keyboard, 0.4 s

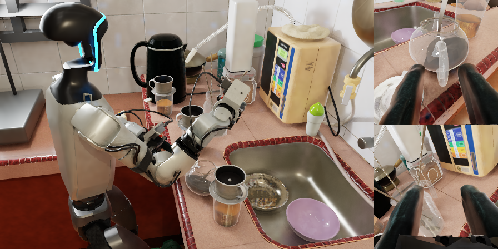R 144 433 831, 42 11 90, 82 38 -43, 36. L -31 582 742, 83 23 -50, -52 0 -86, 34. Camera 738, 0 53 85, 100 0 0

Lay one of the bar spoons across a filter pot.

R> x1 L> a32 r25 w39 q5 l5
